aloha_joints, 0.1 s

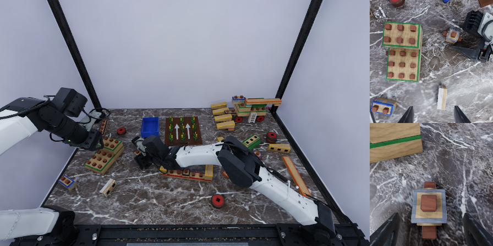R joints 66 156 123 2 9 5, 335 221 25, 52 69 -51, 80 -60 0, 65. L joints -18 65 67 -69 -1 0, 236 331 207, 39 -11 -91, -27 -96 0, 43. Camera -179 3 660, 76 1 -65, 0 -100 -1
[-0.311, 1.126, 1.168, -1.201, -0.010, -0.001, 0.45, 1.155, 2.720, 2.142, 0.027, 0.161, 0.086, 0.69]

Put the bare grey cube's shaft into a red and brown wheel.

[-0.311, 1.126, 1.168, -1.201, -0.010, -0.001, 0.46, 1.156, 2.723, 2.145, 0.024, 0.166, 0.080, 0.69]
